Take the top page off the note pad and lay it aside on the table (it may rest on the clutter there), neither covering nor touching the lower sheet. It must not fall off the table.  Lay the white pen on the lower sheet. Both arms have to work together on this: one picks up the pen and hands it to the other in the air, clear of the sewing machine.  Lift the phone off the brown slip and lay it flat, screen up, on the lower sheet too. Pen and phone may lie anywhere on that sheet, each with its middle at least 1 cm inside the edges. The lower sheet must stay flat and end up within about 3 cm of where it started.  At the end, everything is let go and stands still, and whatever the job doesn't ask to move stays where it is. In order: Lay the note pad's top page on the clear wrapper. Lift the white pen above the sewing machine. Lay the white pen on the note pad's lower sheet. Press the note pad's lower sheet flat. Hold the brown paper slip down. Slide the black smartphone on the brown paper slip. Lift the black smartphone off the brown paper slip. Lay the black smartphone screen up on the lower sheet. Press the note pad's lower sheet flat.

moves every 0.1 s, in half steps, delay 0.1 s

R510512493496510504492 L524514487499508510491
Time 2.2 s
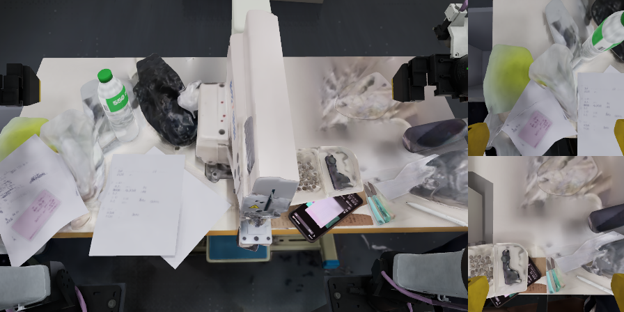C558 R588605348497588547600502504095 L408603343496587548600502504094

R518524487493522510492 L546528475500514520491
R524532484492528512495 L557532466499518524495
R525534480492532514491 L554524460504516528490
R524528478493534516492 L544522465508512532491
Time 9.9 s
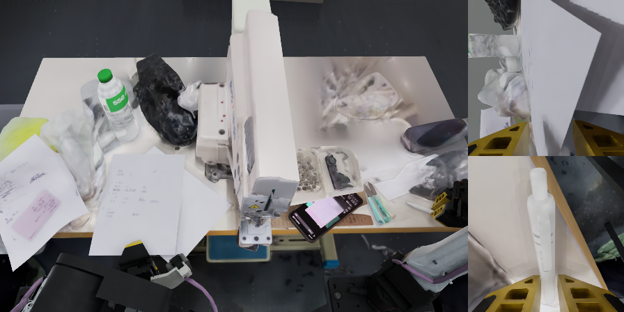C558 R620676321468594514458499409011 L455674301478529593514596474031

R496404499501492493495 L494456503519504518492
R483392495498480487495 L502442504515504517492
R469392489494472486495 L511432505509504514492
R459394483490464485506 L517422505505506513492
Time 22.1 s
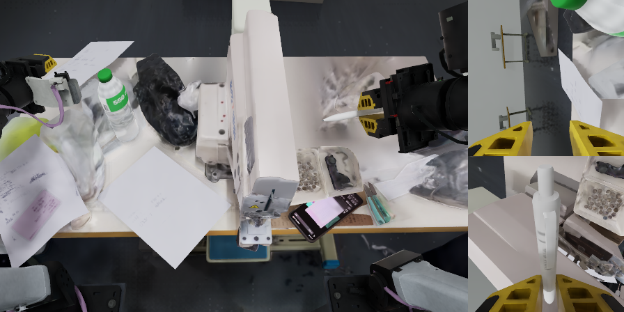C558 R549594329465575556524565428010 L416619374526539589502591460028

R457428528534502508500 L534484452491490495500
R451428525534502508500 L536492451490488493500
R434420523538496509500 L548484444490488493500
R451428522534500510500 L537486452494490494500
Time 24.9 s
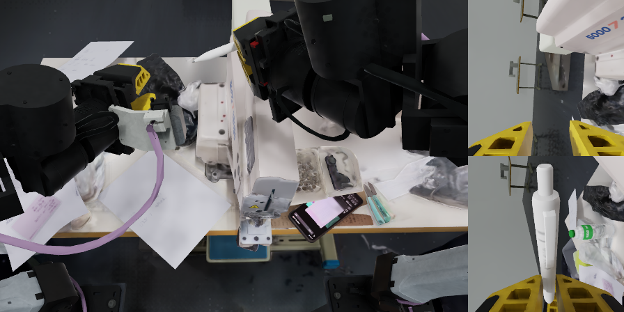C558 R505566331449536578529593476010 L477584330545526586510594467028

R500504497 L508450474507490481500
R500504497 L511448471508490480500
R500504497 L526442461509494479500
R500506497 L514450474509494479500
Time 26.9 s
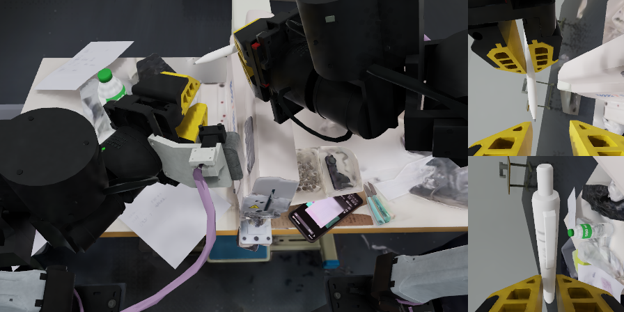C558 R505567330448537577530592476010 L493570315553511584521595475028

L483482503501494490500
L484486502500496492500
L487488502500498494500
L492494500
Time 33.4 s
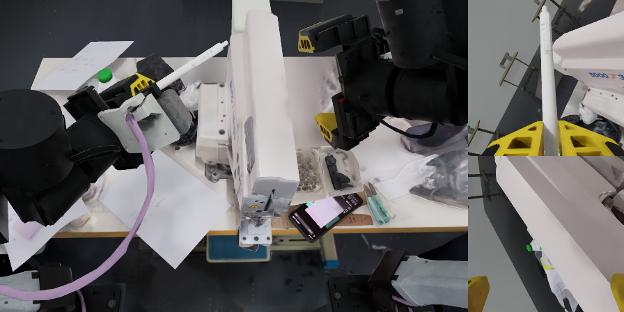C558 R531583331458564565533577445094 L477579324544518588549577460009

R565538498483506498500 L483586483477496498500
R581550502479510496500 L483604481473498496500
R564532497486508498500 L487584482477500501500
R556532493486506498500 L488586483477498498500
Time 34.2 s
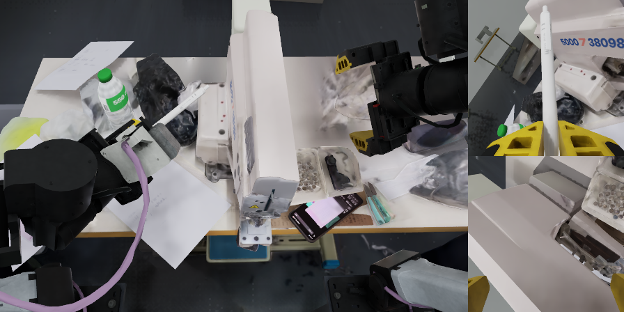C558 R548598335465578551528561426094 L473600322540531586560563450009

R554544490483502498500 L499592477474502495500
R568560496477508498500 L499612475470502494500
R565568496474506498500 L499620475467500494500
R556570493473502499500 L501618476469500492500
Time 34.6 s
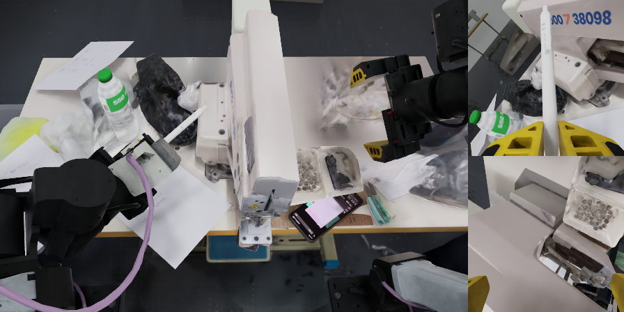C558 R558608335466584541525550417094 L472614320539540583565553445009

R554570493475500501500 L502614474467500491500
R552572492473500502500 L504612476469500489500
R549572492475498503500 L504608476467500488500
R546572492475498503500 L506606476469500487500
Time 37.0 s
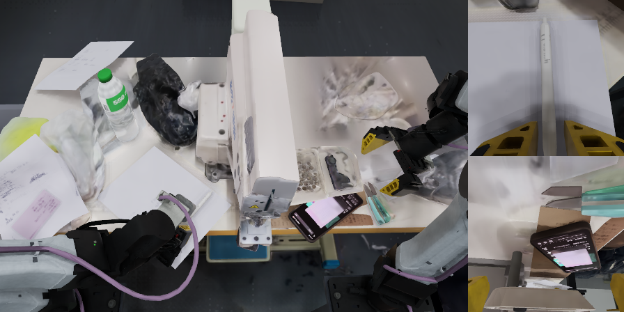C558 R582658338450586490522502402094 L478673313544570557579500439016

R500494492 L485522483496506507500
R498498496 L483524483495506509500
L484522485496506510500
L488514489497506506515
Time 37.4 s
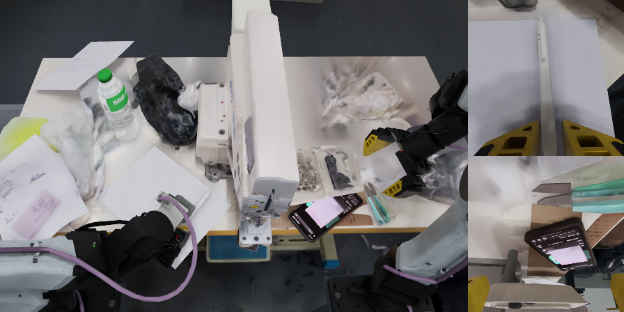C558 R582658337450586489521500402094 L477675312544570556579499438016

L493508493499504504515
L494506494499502504508
L494506497
L494506497
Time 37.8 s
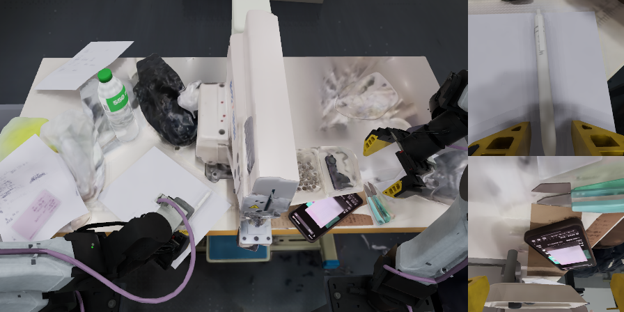C558 R582658337450586489521500402094 L476675311545571554578499437030

L496506499
L488486489
L481468482
L478460479
L486454486
L490458493
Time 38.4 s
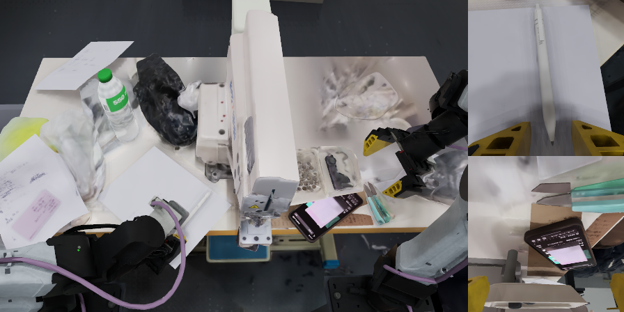C558 R582658337450586489521500402094 L473672308545573552576500435030

L491462497503494500500
L496464499504494498500
L499464501504494496500
L502462504503492494500
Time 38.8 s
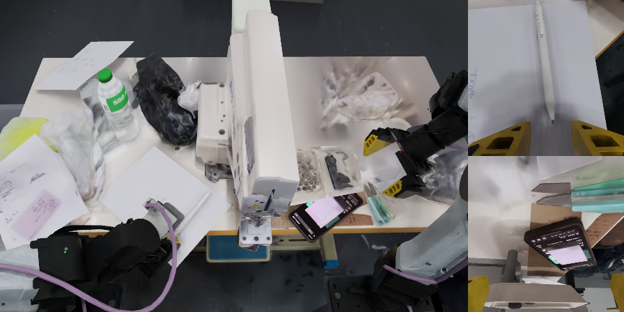C558 R582658337450586489521500402094 L471670306543574552576502435030

L506458506504492493500
L507456504505494491500
L509460505505494491500
L509466508505492491500
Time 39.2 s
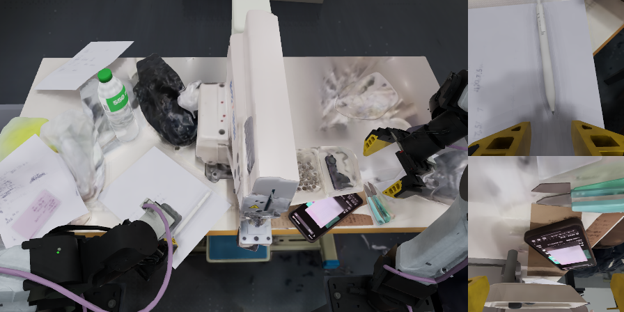C558 R582658337450586489521500402094 L470667304542575551576503435030

L512470511505492491500
L513468512505494489500
L514468514505494489500
L516468512505494489500
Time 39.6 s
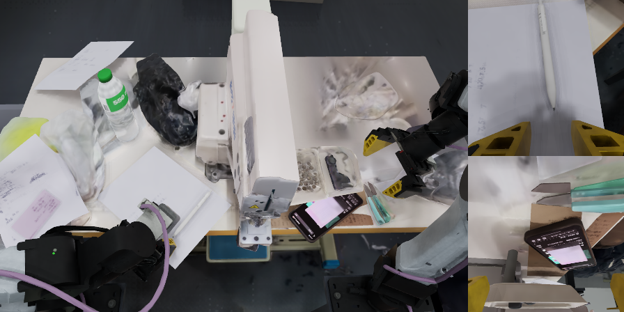C558 R582658337450586489521500402094 L469667304541575552576503435030

L514474511505496489500
L510482510505496491500
L506490506503496494500
L506496503
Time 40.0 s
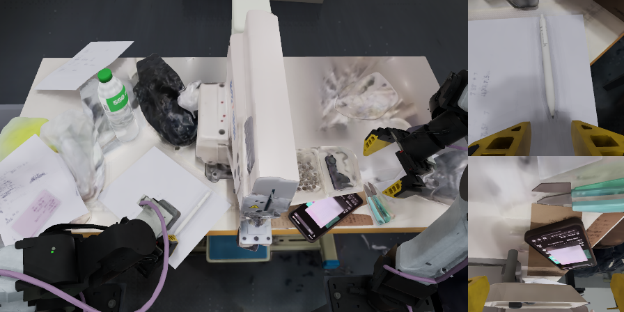C558 R582658337450586489521500402094 L471664305542573554578502437030

L504496501
L504496501
L503496500
hold
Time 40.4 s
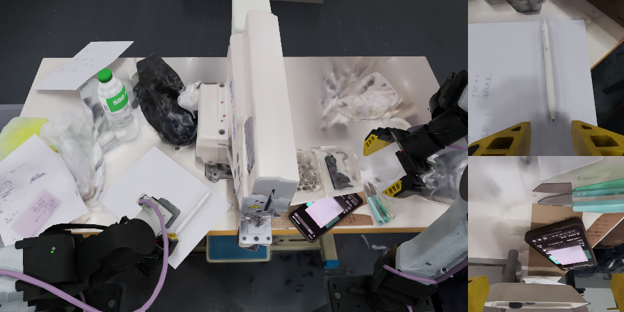C558 R582658337450586489521500402094 L471663306543572555578501438030

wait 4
R500508500500502494495 L525498482506504503495
R500516500501506490495 L550496465510508504495
R500524500502508486492 L568492454514508505492
R501520496501506487492 L546494478513498501492
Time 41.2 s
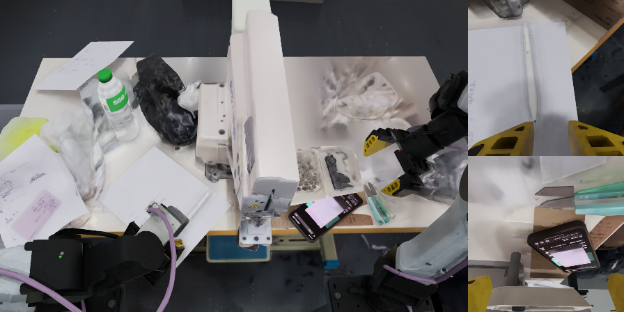C558 R582659337451586491519500402088 L476663301545571553573504432024

R503518497501506484492 L546488486514492497492
R506520500502506483492 L552486486515492495492
R503526497502508480492 L570488473518496498493
R504520498502506483492 L550490482514496497494
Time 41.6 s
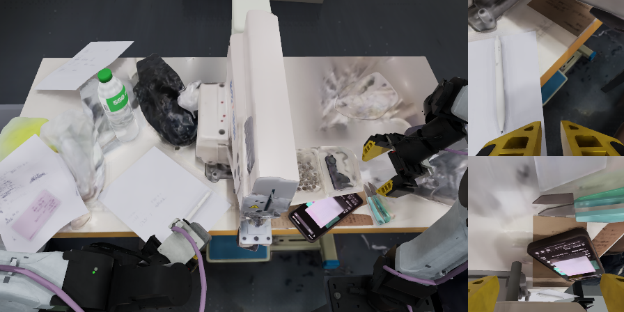C558 R582662337455589493516500401077 L486662295545569556571511430013

R506520500502506483492 L548494490517494497495
R509522503502508480492 L555492494517494497495
R507528498501508479492 L573498490521496501495
R507520498502506483492 L554500493516496501500
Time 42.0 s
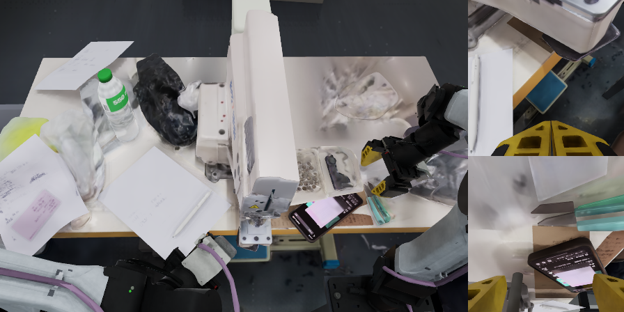C558 R581665337461592494512499401063 L499662291545565561570517430000

R508520500504508482492 L554500499516496498500
R509522503504508482492 L557502504517496500500
R507526501504510479492 L574506501520498502506
R509520503502508483492 L554506502517498502500
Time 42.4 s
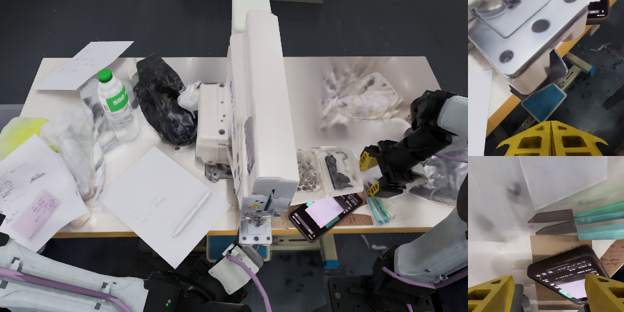C558 R581668337466594496508499400051 L510662290546560565571519432000

R509522503502508483492 L554506507517498502500
R509524503502506483492 L557510513518498504500
R506530500502506483492 L571516515520500505500
R506528500502504486492 L576522522519500507500
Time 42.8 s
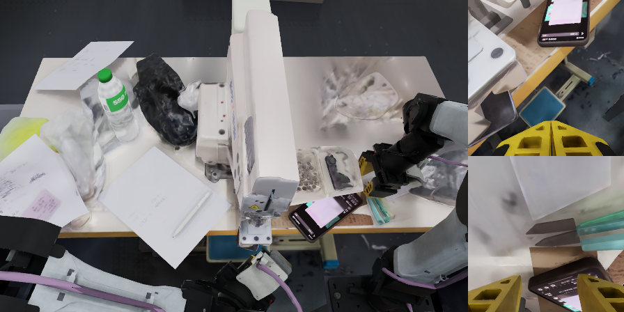C558 R581671337470595497505499400041 L520663289547556568571522433000

R506528503504504487492 L573522531519500507500
R506524506504502490492 L565522537516498507500
R506522503503500491492 L562526542516498507500
R507520501501500493492 L562530545513498507500
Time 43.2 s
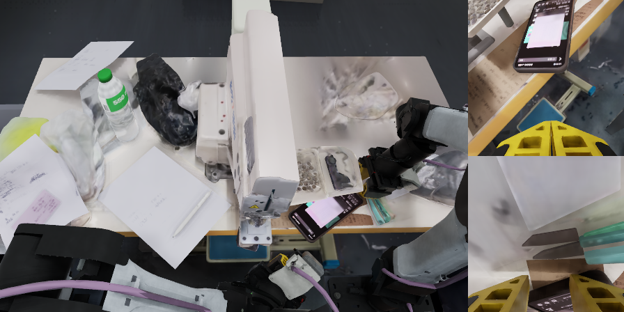C558 R580675337473596499503500400028 L535665292548552571571526434000

R507520498500500494492 L556532542512498508500
R506518494498500496492 L556538545512498508500
R506516494497498494492 L558544544509498508500
R504514493497498494495 L542540537509500508500
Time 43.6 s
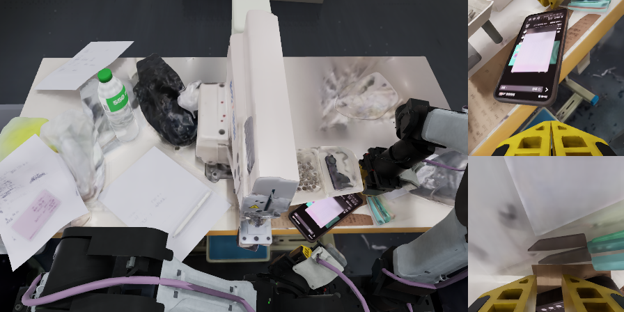C558 R580675338474596501503502400018 L545668297547549573571528435000

R504514493496498496500 L526548533506500508500
R505514491496500496500 L518556528504500510500
R504512493 L506552528503500508500
R504508496 L491544530502502507500
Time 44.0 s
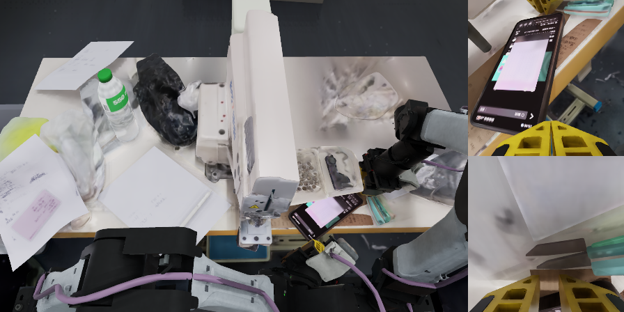C558 R580676338474597500503501400014 L551673301547547575572529437000

R504504496 L474530533500502508500
R504504496 L465528533500502508500
R504504496 L460526536499502510500
R501504496 L457520542499500510500
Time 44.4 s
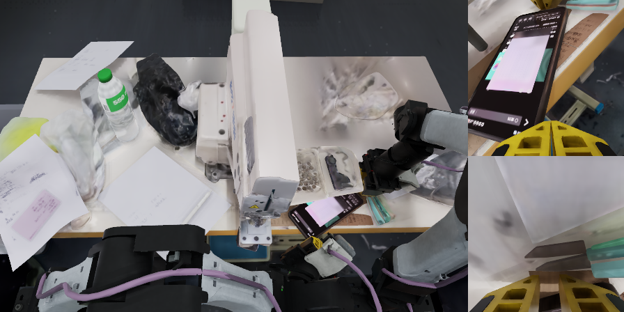C558 R581677338475597500503501400014 L550676304548547575571530436000

R501504496 L460514545499500510500
R501504496 L466510545499500507500
R501504496 L470508543499500507500
R501504496 L473508543500500506500
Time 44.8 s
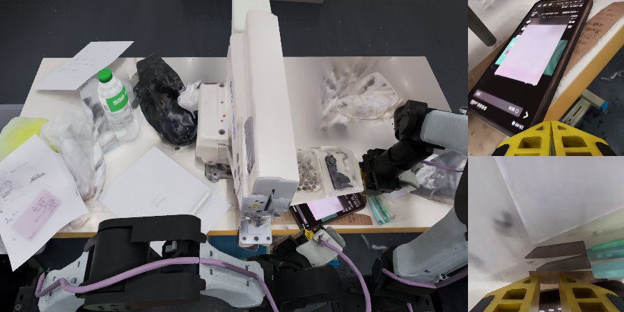C558 R581677338475597500503501400014 L547677309547547574571530436000

R501502496 L475508537
R501502496 L477506530
R501502496 L481504520
R501502496 L483506515
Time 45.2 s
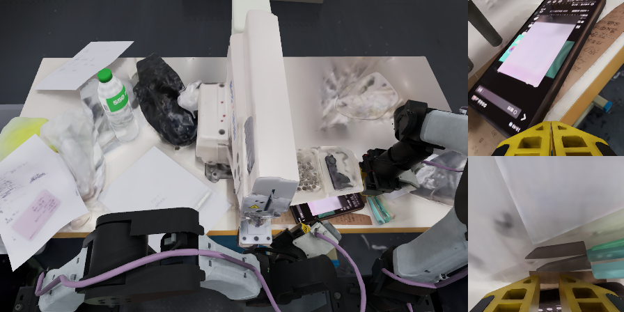C558 R581677338475597500503501400014 L547677312547547575571531436000

R506480494497498500500 L483502495
R508458494497496503500 L484496474
R510438490496490513527 L482492452
R507420487498486523527 L480488437
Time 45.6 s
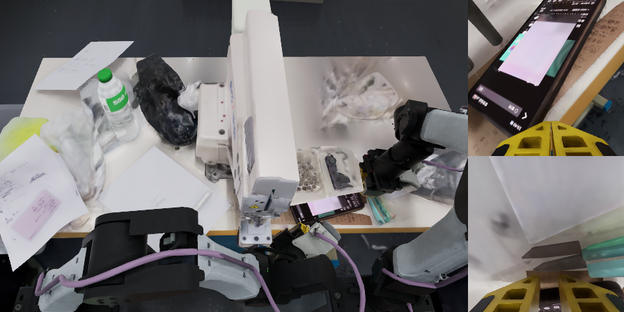C558 R581676336475597498504498400020 L546677311546548575571531436000

R503410494502482532540 L470486422
R491412495504478540540 L459486427
R483426495504480537540 L454492450502494504500
R479438493504482534522 L450494466502492504500
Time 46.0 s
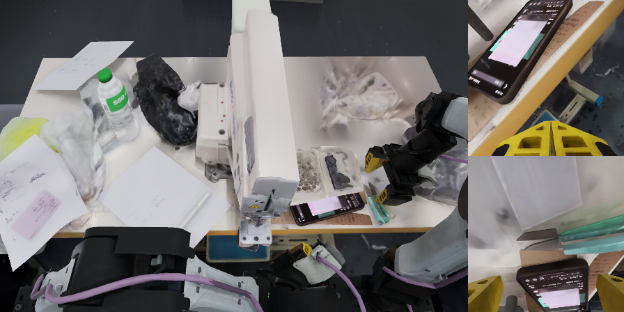C558 R585667334468594493510496401079 L545674299549548573569530434000

R479446496505486530509 L450498474502492504500
R482448502508490527500 L451500476503494506500
R485450507509494525500 L457498476503494506500
R486452512509494522500 L463498478502496504500
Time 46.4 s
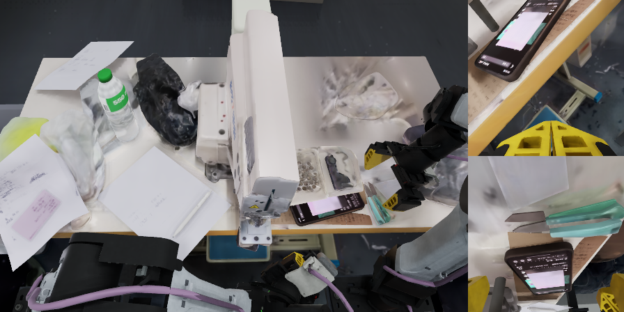C558 R585664332460591487518494402094 L540673294547548574570530435000

R486456512509496520500 L466498484502496504500
R486458514510498518500 L464498488503496506500
R488458513510498518500 L467498488504496504500
R489458514510500518500 L467500488504496504500
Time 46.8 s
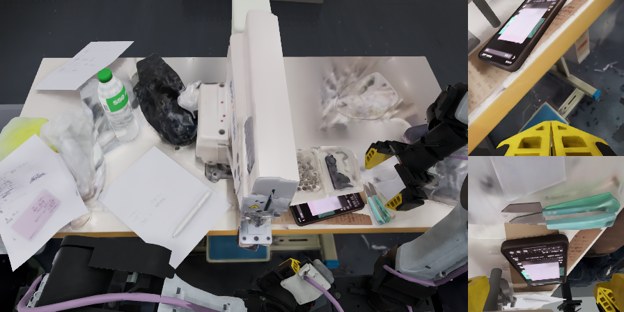C558 R584662331456589485521494402094 L538672291547549574570530435000

R490458516512500517500 L469500489504496504500
R488462516510500515500 L473500494503496506500
R488464516512502514500 L476500499503496506500
R488466519510502512500 L479500502504496504500
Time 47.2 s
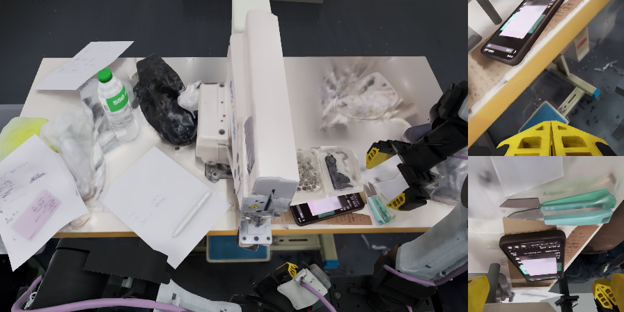C558 R584661330455588485522495403094 L536672289547549574570530435000

R488468519510502512500 L480500500504496504500
R488468519510502512500 L482498502504498504500
R490474516510504510500 L483500500
R492482509506502508500 L484500499
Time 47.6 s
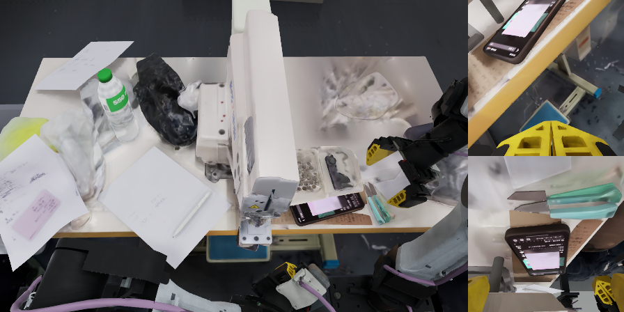C558 R584659332452587487522497403094 L535672289546549574571531436000

R494488503504502504500 L490500499
R497490503 L494500500
R500494503
R501496501
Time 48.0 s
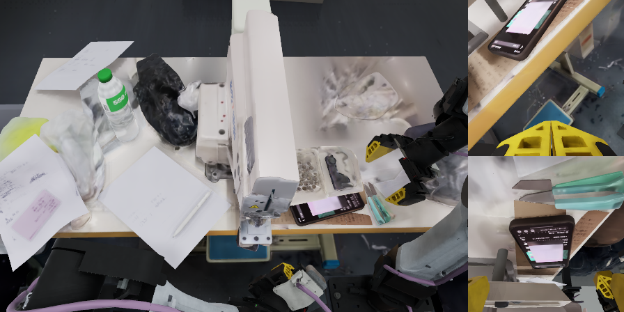C558 R583657332449585488521499402094 L534672289545548575570533437000

R503498503
hold
hold
hold
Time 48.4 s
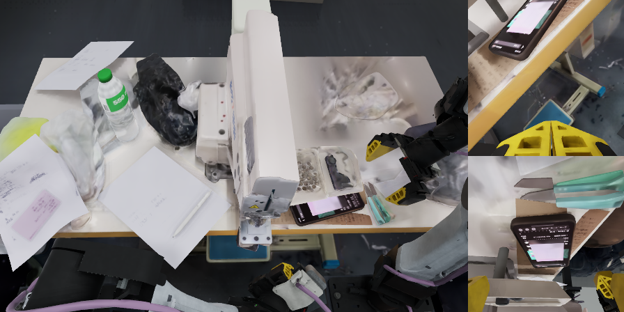C558 R583657332450586489521500402094 L534672289545548575570533437000

hold
R499530504500496497500 L500500500500500500490
R496560507500492497500
R496564507500492497500
R492580503497492497500
R489588503497492497500
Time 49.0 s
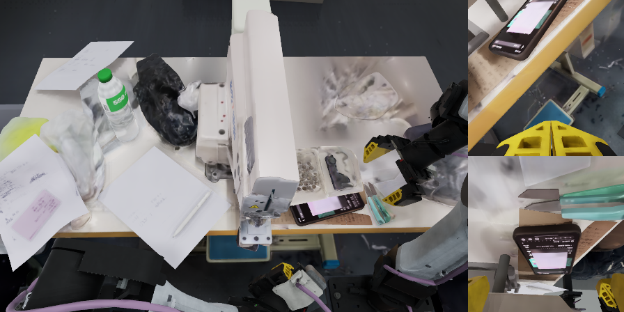C558 R583662334450586490523501403094 L534672289545548575570533437000

R483584500498492496500
R480578498497494497500
R479556496
R477544495
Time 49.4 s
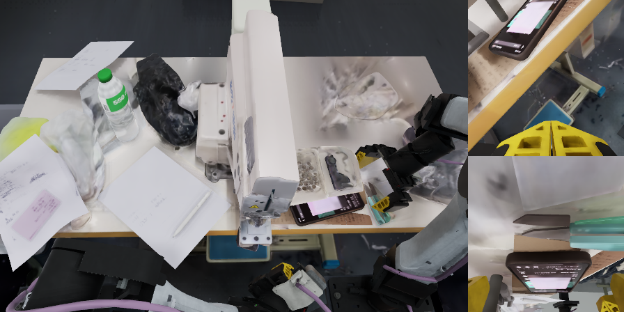C558 R580670334451587488527502404094 L534672289545548575570533437000

R473534491
R469528487
R474522489
R484516493
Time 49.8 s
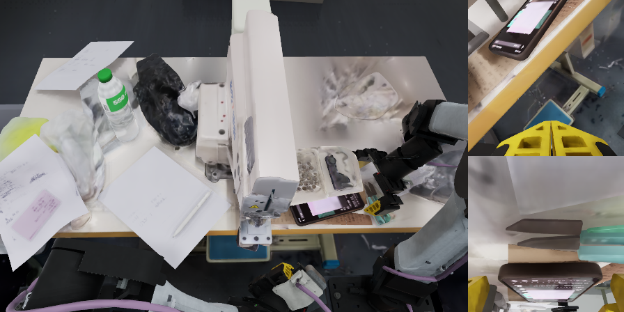C558 R576674333452587486528500404094 L534672289545548575570533437000

R491510497500504500474
R493510496499504501474
R493510493499502501485
R493508493499502501486
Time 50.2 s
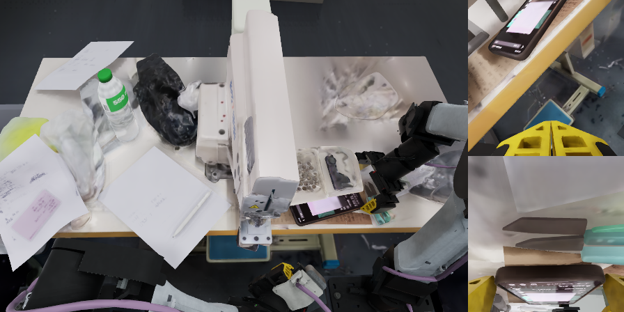C558 R576674333453587487527501404083 L534672289545548575570533437000

R494508494499502501486
R494508494
R496508496
R501488499
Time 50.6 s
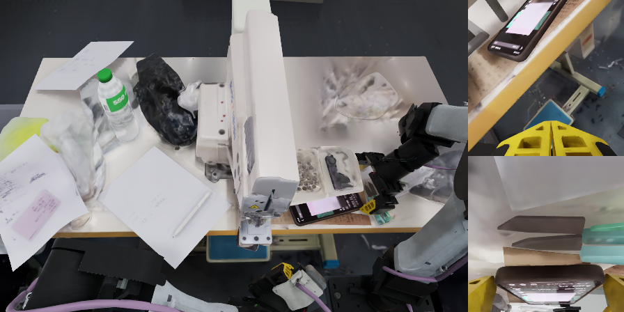C558 R575675333452587488526501404083 L534672289545548575570533437000

R510468501
R526458478494500494490
R544448456491500489490
R541450454491498489490
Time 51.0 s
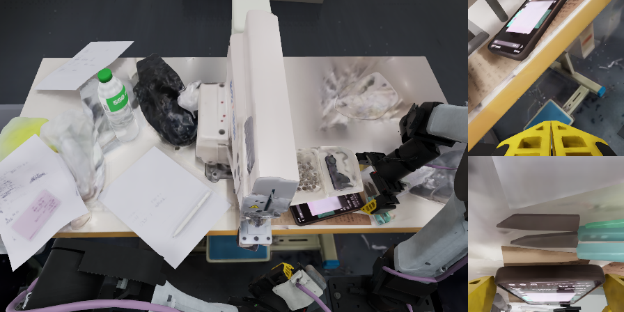C558 R577673332454588488526500403083 L534672289545548575570533437000

R542456438488496489490
R541464423486494489490
R540468417486494489490
R535470417494490494490
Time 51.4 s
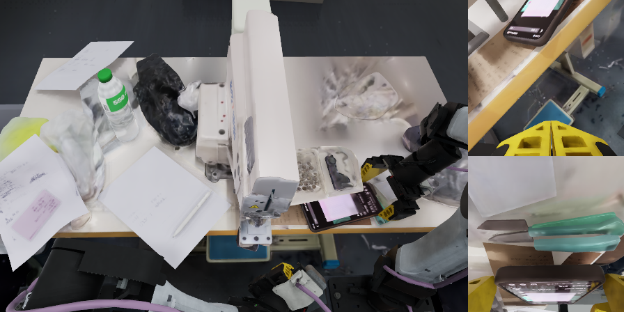C558 R584669326460591488523498403083 L534672289545548575570533437000

R526472426503486500490
R518476440513482507490
R510478452522480512490
R502480466527476518490
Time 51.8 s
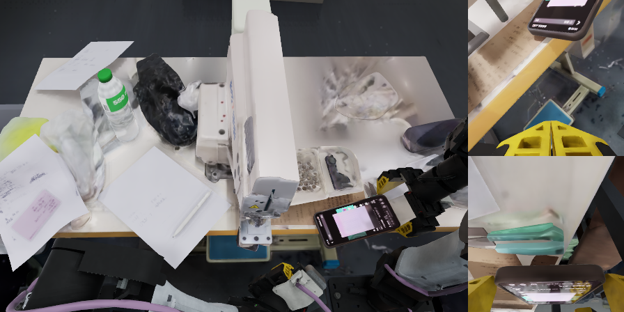C558 R591667317464593494525504403083 L534672289545548575570533437000

R494480475533474523490
R487480485539474526490
R483478492545474529490
R479472499547474529490
